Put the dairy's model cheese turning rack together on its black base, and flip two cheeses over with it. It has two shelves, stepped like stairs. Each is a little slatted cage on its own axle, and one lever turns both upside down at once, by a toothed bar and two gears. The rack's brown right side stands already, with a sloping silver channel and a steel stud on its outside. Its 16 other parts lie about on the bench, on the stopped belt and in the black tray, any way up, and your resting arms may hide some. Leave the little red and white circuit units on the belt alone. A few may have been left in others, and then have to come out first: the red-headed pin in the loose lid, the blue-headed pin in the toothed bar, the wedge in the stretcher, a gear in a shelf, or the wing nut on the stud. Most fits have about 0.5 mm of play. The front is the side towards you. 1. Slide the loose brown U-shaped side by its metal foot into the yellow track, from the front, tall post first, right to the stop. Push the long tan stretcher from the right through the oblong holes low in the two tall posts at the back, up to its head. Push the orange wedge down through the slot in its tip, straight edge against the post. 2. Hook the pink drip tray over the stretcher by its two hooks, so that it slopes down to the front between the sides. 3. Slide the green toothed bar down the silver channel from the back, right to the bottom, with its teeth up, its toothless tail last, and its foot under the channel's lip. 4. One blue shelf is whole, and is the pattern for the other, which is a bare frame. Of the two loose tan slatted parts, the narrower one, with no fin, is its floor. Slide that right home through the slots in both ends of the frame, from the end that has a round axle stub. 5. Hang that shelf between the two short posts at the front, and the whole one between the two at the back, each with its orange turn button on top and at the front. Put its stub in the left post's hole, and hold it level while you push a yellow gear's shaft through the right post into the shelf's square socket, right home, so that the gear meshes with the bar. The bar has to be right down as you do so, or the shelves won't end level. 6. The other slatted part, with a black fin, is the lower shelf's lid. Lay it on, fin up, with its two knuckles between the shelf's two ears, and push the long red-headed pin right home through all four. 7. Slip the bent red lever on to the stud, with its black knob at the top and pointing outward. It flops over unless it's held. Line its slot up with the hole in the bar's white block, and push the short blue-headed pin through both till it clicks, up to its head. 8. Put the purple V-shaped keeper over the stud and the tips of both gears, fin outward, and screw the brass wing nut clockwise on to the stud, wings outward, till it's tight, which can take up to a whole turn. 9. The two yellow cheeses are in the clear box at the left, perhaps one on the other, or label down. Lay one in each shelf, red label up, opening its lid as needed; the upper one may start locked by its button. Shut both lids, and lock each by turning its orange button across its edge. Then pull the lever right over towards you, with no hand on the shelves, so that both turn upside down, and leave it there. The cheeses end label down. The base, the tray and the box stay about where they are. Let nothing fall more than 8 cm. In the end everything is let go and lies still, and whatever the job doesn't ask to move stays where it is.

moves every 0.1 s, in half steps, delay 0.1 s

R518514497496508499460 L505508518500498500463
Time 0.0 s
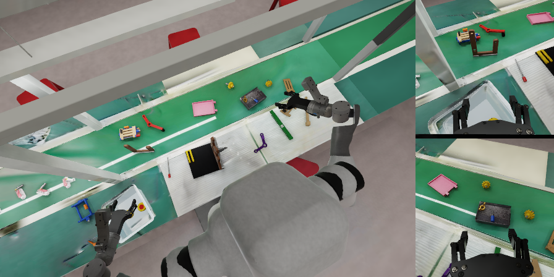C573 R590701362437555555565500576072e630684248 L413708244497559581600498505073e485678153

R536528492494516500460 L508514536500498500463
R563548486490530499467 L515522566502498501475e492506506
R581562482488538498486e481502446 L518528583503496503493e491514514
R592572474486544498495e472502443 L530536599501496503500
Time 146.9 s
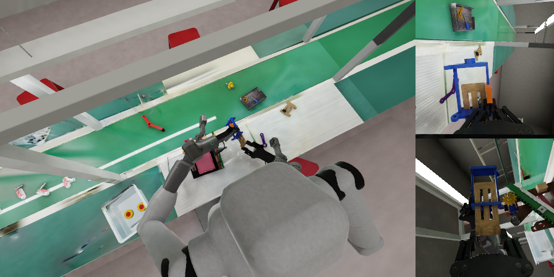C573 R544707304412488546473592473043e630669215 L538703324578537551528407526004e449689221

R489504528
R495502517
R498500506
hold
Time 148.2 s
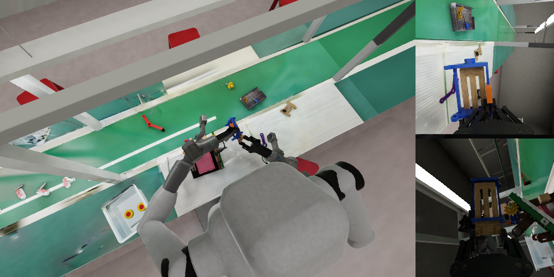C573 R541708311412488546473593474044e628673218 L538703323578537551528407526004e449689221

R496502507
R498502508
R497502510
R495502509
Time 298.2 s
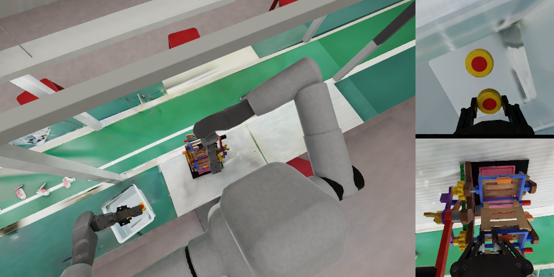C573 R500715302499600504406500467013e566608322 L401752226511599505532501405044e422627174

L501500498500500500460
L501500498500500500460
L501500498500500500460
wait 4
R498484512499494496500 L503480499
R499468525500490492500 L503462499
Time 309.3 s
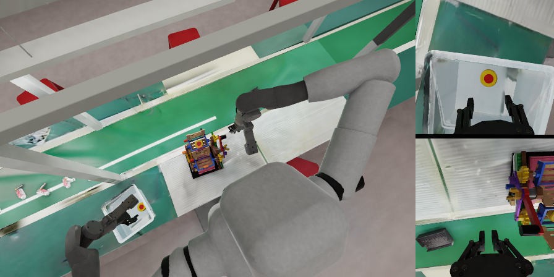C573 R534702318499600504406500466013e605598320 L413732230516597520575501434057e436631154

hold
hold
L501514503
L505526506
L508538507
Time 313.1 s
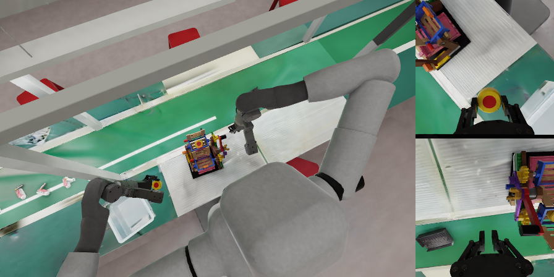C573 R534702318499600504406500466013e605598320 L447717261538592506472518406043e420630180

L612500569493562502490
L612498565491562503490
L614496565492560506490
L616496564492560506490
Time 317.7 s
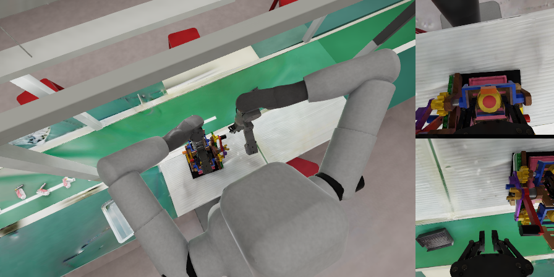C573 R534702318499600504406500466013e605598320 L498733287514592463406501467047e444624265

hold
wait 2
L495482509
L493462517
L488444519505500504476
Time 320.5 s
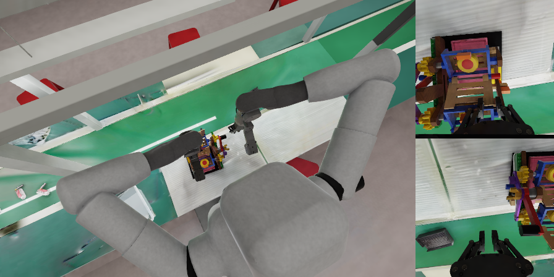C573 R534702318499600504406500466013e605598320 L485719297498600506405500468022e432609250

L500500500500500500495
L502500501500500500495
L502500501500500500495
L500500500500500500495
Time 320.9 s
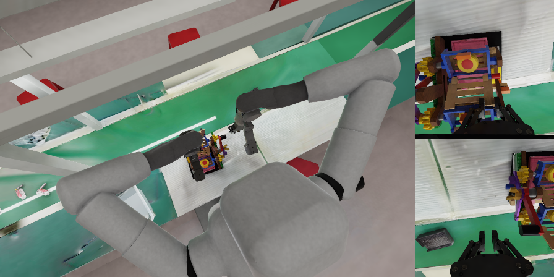C573 R534702318499600504406500466013e605598320 L485719297498600506405500468018e432609250

L500500500500500500495
L502500501500500500508
hold
hold
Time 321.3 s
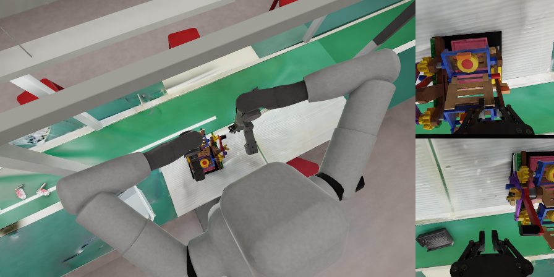C573 R534702318499600504406500466013e605598320 L485719297498600506405500468018e432609250

hold
L506498489496500499500
L509494480494500498500
L511494472494500498500
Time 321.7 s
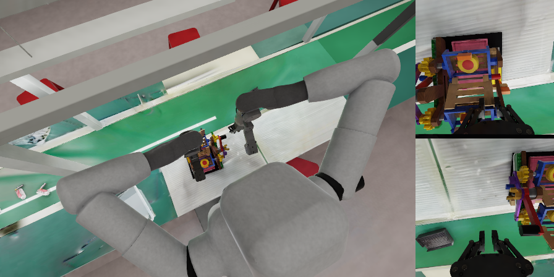C573 R534702318499600504406500466013e605598320 L485719296499600505405500467018e432609250

L510496468492500498500
L510500468492502498500
L510502469492502498500
L510504468492500498500e491510495
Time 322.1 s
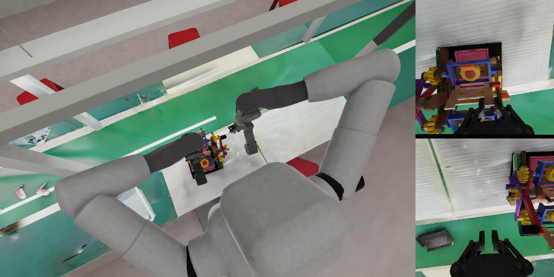C573 R534702318499600504406500466013e605598320 L487718291500600501405500468018e431609249

L510508469494500498500e491512495
L512512470493500496500
L511514472492500498500
L506510481
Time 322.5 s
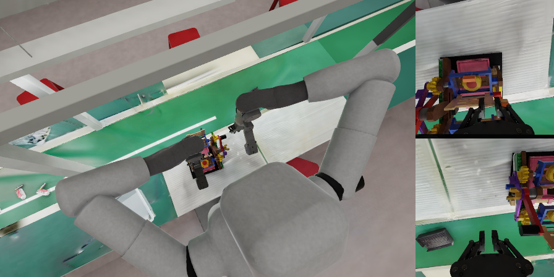C573 R534702318499600504406500466013e605598320 L489720285502600497405501467018e431610249

L505512483496502499500
L506514481494502498500
L506514481
L505514485496500499500
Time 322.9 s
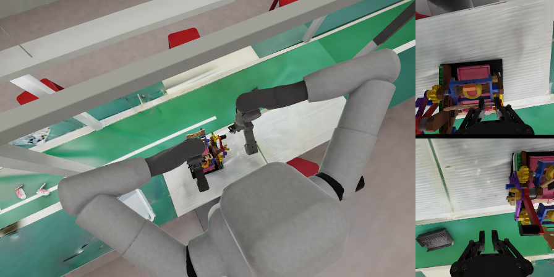C573 R534702318499600504406500466013e605598320 L490722282502600494405500468018e431612249

L504514487496500499500
L504514489
L503512490496500499500
L502512492
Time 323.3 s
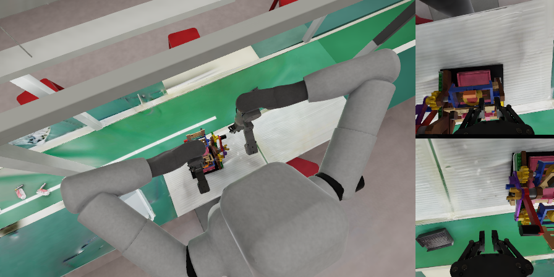C573 R534702318499600504406500466013e605598320 L491724280503600492405500468018e431613250

L502512494496500499500
L502510494
L501510496e494514498
L499510496498500499500e494516498
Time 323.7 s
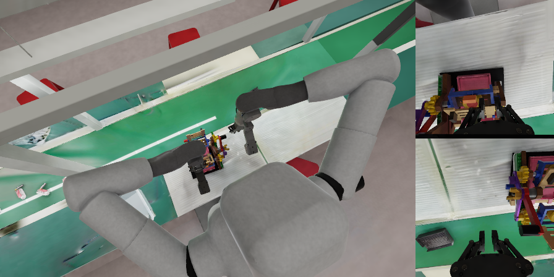C573 R534702318499600504406500466013e605598320 L491726279503599490405500468018e431614251

L501508496
L501506498
L499506497498500499500
L499508497
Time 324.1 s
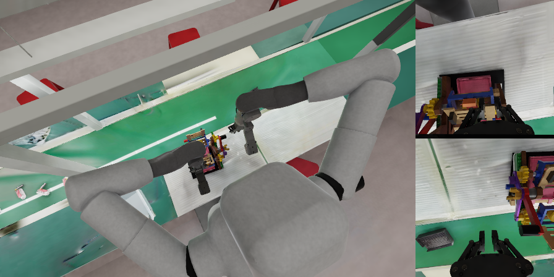C573 R534702318499600504406500466013e605598320 L491727278504599490405500468018e430616251

L501510498
L501510498498500499500
L501508498
L501508498496498499500
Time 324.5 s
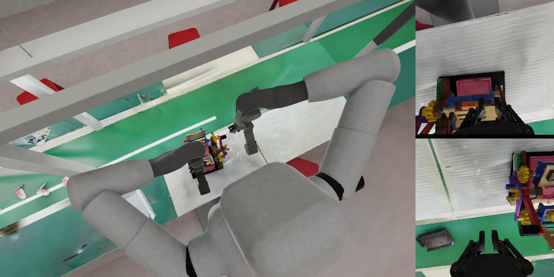C573 R534702318499600504406500466013e605598320 L492728278504599489405500468018e431617251

L501510498
L499508497
L498504499
hold
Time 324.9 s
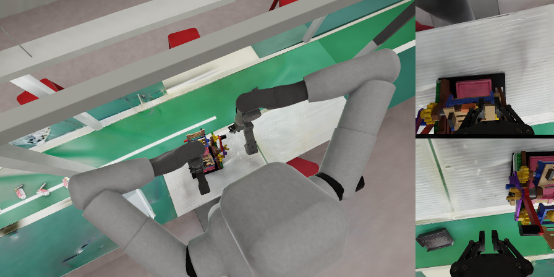C573 R534702318499600504406500466013e605598320 L492730277505599487405500468018e431618251

hold
hold
L500502500500500500514
L500502500500500500506
hold
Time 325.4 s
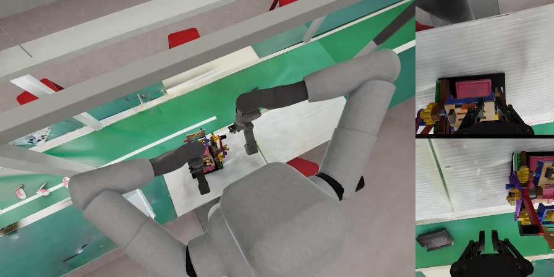C573 R534702318499600504406500466013e605598320 L492730277505599487405500468024e431618251

hold
hold
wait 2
L499488502
L499476504
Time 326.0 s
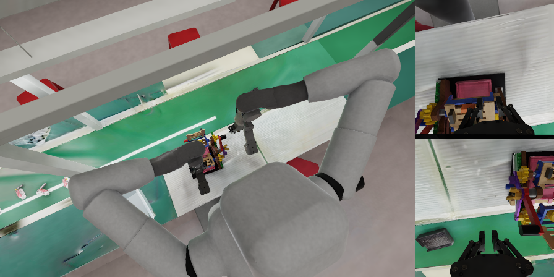C573 R534702318499600504406500466013e605598320 L492730277505599487405500467024e431618251

L498462506
L498456506
L498472506
L499488502
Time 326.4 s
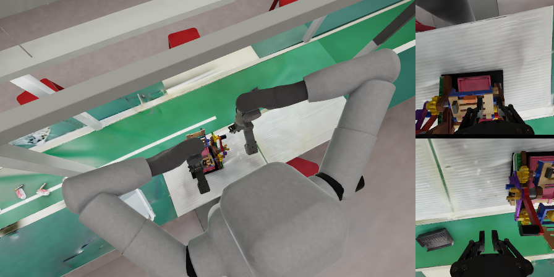C573 R534702318499600504406500466013e605598320 L491723278505599487406500467024e430615250

L501496498
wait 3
R488494513499502502506 L484498491
R474488523497504501506 L469498484
R451486531497504501500 L449500476
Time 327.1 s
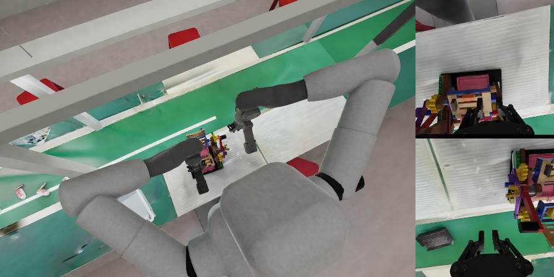C573 R533701320498600504405500468016e603598320 L489722277505599487405500468024e428614247

R437486533499504502500 L436500469
R416486528 L433502466
R399488521498500499500 L439504468e461518425
R393496508 L455502475e469524438
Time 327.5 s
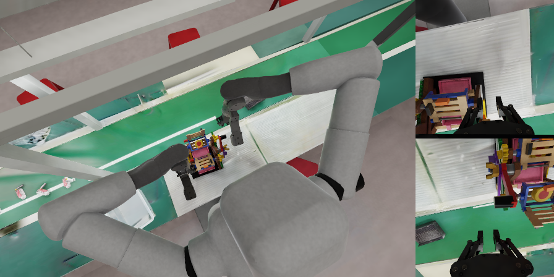C573 R518698326497600503405498470018e592597322 L476723272504599487405500468024e422613236

R392504502498498499500 L471502478
R411516489497496497500 L487502489
R430526482497494497500 L495502494
R455526482497494497500
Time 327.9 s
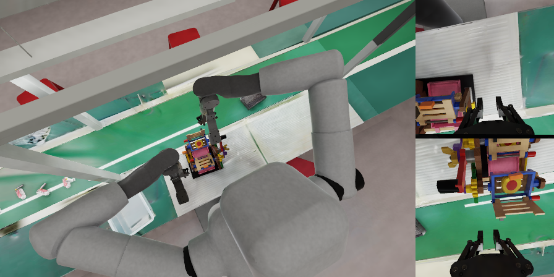C573 R498699326498600502405499469018e573600322 L471723269505599487406500467024e418616227

R470522482
R487512489e475498492
R495506494e487492494
hold
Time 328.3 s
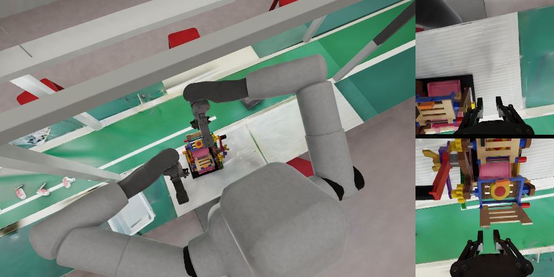C573 R493702323499600500406499467018e566603321 L471723268505599487405500467024e418616227

hold
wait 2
R501508498
R501518496
R501528496
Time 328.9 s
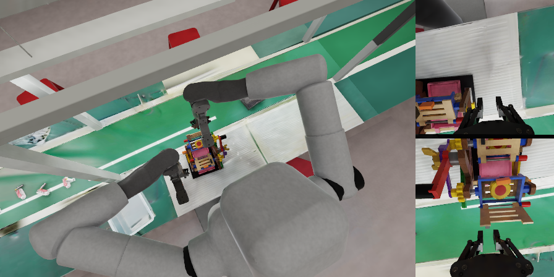C573 R493703324499600500406499467018e565603320 L471723268505599487405500467024e418616227

R501534496
R501524496
R503514499
R500508500500500500495
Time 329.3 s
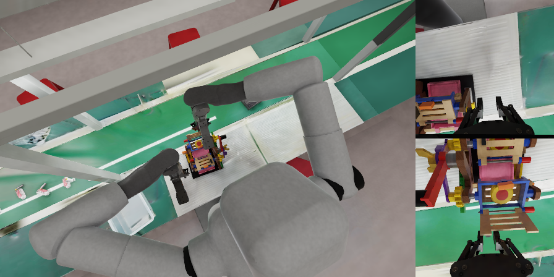C573 R493708323499600500406499467018e564605321 L471723268505599487405500467024e418616227

R500506500500500500495
R500504500500500500495
R502504501500500500495
R502504501500502500495
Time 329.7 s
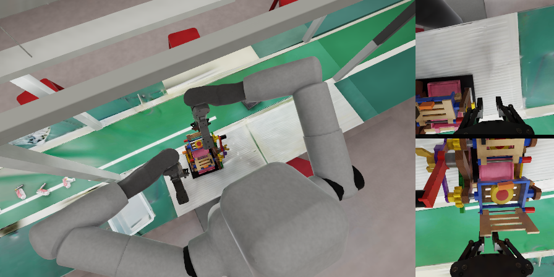C573 R493708323499600500406499466013e564605321 L471723268505599487405500467024e418616227

R501502498500502500495
R501502498500500500495
R501500498500500500495
R501500498500500500495
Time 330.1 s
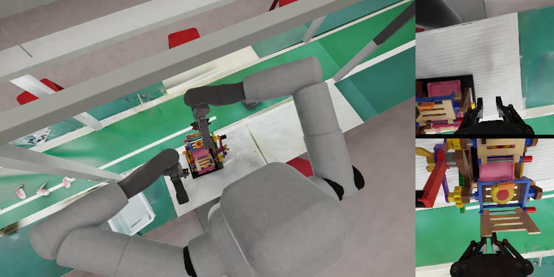C573 R493708323499600501406499467008e564605321 L471723268505599487405500467024e418616227

R501500498498500499495
R501500498498500499508
hold
hold
hold
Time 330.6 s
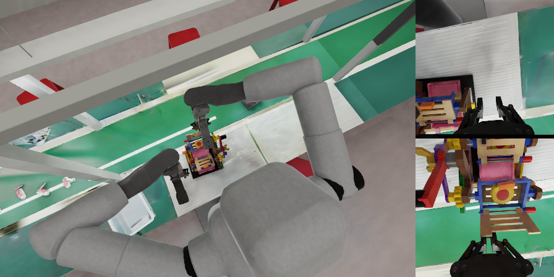C573 R493708323499600500406499467008e564605321 L471723268505599487405500467024e418616227

R504500487508500502500
R507498477518500503500
R510498469519498506500
R511500466519498506500
R510502468521500507500
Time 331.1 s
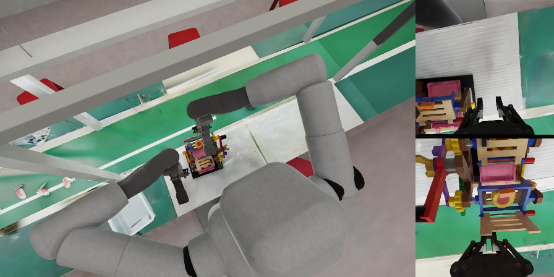C573 R494708320496599512405500467008e565601320 L471723268505599487405500467024e418616227

R510504468521498507500
R510510469520496509500e496502499
R509512471520498509500e491510501
R510518468519500506500
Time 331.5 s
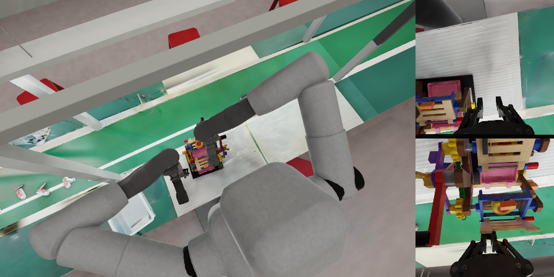C573 R496709315490595528405500467008e563599318 L471723268505599487405500467024e418616227

R510522468519498506500
R507516479511496504500
R505516483510498503500e487520502
R504516489513500504500e482526503
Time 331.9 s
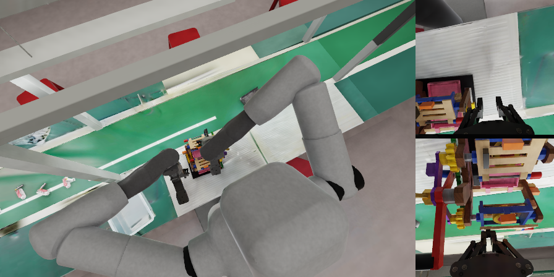C573 R497712311487591539406500467008e559601317 L471723268505599487405500467024e418616227

R505518485511500504500
R504512487506498502500
R503510490504498501500
R502510494507500504500
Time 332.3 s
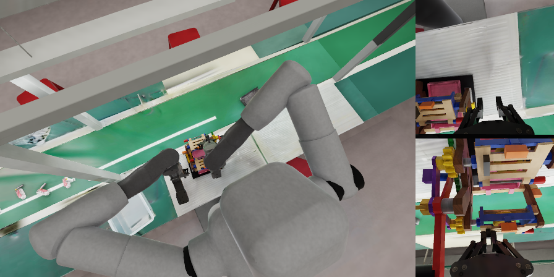C573 R498714310485588546406500467008e555604317 L471723268505599487405500467024e418616227

R502512492508498502500
R502514492508498502500e487522500
R502512492508500502500e489526503
R503512490
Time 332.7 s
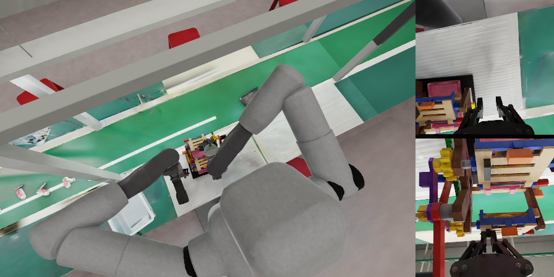C573 R498716309482584551406500467008e553606316 L471723268505599487405500467024e418616227

R502510492
R502508494
R502508494
R502508494
R502508494
R502508494
R502508494
R502508494
R502508494498498499514
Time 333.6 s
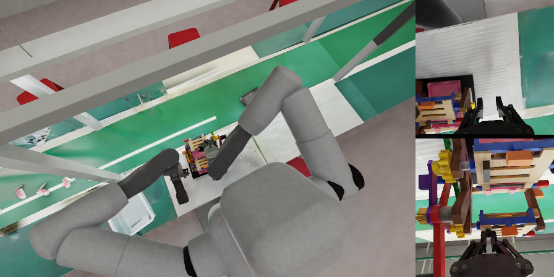C573 R498716309482583552405500468008e552608316 L471723268505599487405500467024e418616227

R502508494498498499506
R501506496
hold
hold
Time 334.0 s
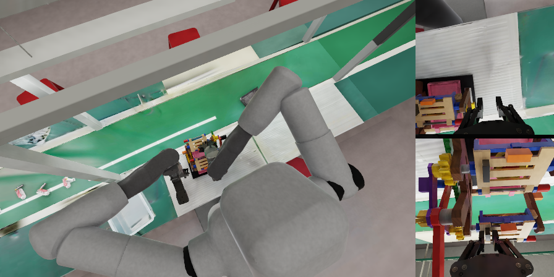C573 R498717308482584552406500467014e552608316 L471723268505599487405500467024e418616227

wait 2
R504492493
R506482487
R505468483
R503460482
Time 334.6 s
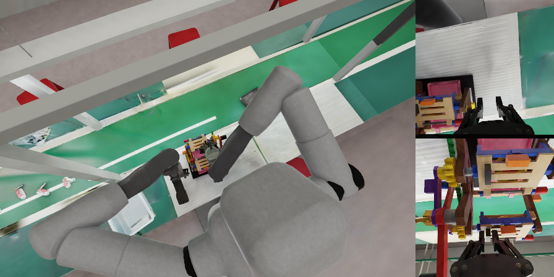C573 R499715306483584551406501466014e552607316 L471723268505599487405500467024e418616227

R500472492
R500486500
R501494504
R499496504
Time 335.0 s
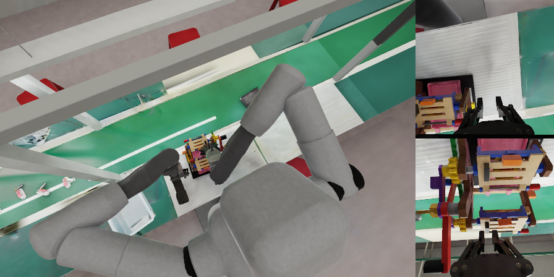C573 R500711304482584551406501466014e553604315 L471723268505599487405500467024e418616227

R499496504
R499496504
R499496504
R499496504
R499496504
R499496502
hold
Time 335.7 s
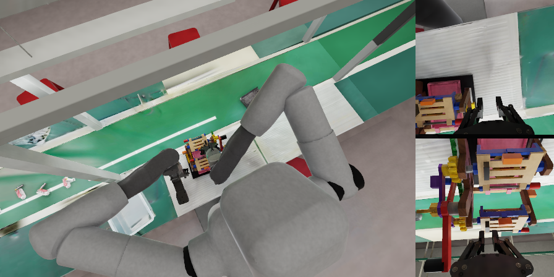C573 R500711304482584551406500466014e553604315 L471723268505599487405500467024e418616227

hold
hold
hold
R497494495492498498521 L489500494
R497488491483496493521 L478500489
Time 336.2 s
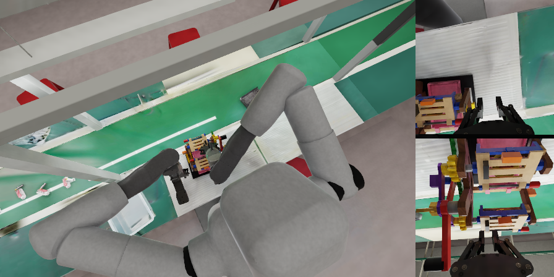C573 R500711304483585550406501466018e554604316 L471723268505599487405500468024e418616226

R485484489472492489513 L467500483
R473482487467490485500 L464500482
R468490490467490485500e518502510 L469502486e489520457
R468502490467490485500 L478502489e491522463
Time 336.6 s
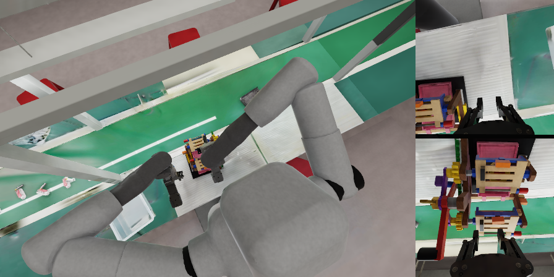C573 R497708301489594531408503460034e560604319 L464723265505599487405500468024e416617220

R474508496476492490500 L492502493
R480512498481494494500
R491510495489496496500
R496504499e495498496
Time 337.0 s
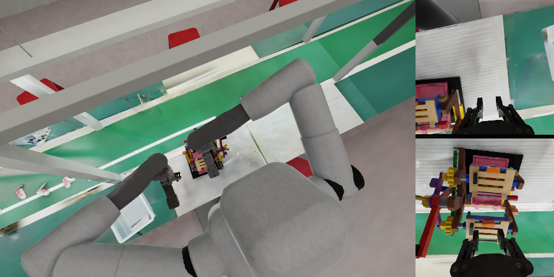C573 R493709300495599515411502455034e560606320 L462723264505599487405501467024e415619216

R499502496e495494496
hold
hold
hold
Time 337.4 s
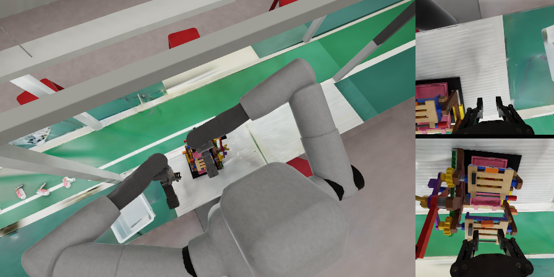C573 R493709300495599514411502455034e560606320 L462723264505599487405500467024e415619216

R500512500499496497500
R499520502499492497500
R499532504499494497500
R499540504
R502530501
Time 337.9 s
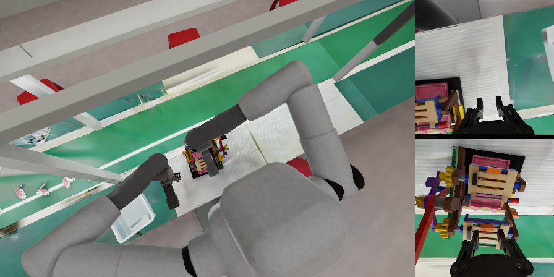C573 R492713301495599514412503452034e559608319 L462723264505599487405500467024e415619216

R503518499
R500508500500498500487
R501506498500498500487
R501504498498498499491
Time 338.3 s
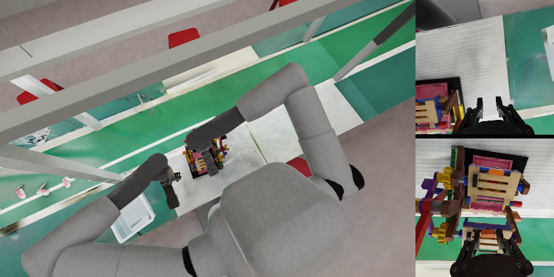C573 R492716301496599514413503452027e558610320 L462723264505599487405500467024e415619216

R501504498
R501504496
R501502496
R501502498500500500507
